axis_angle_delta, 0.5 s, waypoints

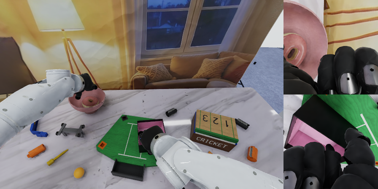R 412 -40 89, 1 -1 -100, -100 -6 -1, 37, tips -61 -107 192, -49 -155 204, -50 -116 104, -25 -109 113, -14 -106 107. L 699 325 161, 32 56 -76, 87 -49 0, 85, tips -53 87 213, -40 192 218, -23 116 122, -2 110 119, 11 106 111. Camera 164 -9 619, 72 1 -69, 0 -100 -2

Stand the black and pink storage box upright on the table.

right position: 0.0 0.0 -1.1; rotation: -0.71 0.70 0.02 0.7; gripper: 3.5
left position: 0.0 0.0 0.0; rotation: -0.68 -0.66 0.33 0.1; gripper: 8.7; thumb: 0.1 0.0 0.0; index: 0.0 0.0 0.0
